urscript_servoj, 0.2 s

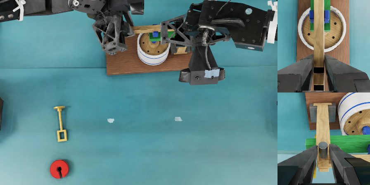R joints -19 5 15 -15 65 -107, 174 -117 156, 27 2 -96, -6 100 1, 11. L joints 27 9 16 -21 35 37, 195 22 151, 6 -55 -83, -100 -10 -1, 11. Camera -157 4 837, 27 0 -96, 0 -100 0
servoj([-0.3319, 0.0822, 0.2554, -0.2683, 1.1368, -1.8598]) # right
rq_move(213) # right
servoj([0.4794, 0.1555, 0.2745, -0.3666, 0.6166, 0.6378]) # left
rq_move(213) # left

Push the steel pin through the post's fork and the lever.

servoj([-0.3324, 0.0827, 0.2545, -0.2684, 1.1358, -1.8624]) # right
rq_move(255) # right
servoj([0.4865, 0.1553, 0.2939, -0.3757, 0.6086, 0.6426]) # left
rq_move(153) # left
